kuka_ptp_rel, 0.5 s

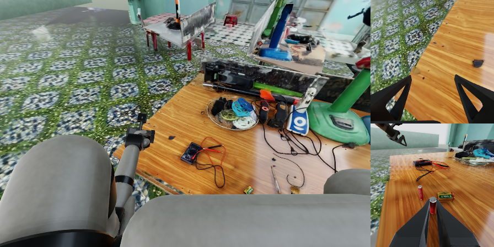R joints 32 54 -25 -74 25 -62 -14, 261 -242 44, 83 52 -19, 53 -85 1, 12. L joints 6 14 1 -98 0 40 1, 587 287 121, 74 15 -66, 1 -98 -21, 89. Torso joints 704. Base. Camera 64 58 739, 70 -1 -72, -1 -100 0

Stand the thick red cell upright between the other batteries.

R: PTP_REL {A1 -0.43, A2 0.36, A3 -0.24, A4 -0.48, A5 0.37, A6 0.44, A7 0.08}
R: GRIP(5.6)
